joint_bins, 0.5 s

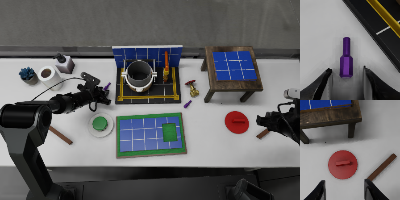R joints -31 47 -54 15 67 -23, 204 -358 282, 59 -10 -80, -16 -99 0, 36. L joints -5 120 -52 58 -26 -35, 438 203 12, 59 -38 -71, -52 -85 2, 32. Camera 3 5 849, 42 -1 -91, -2 -100 0

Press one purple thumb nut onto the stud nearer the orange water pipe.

128 128 128 128 128 128 98 128 129 126 133 129 122 75
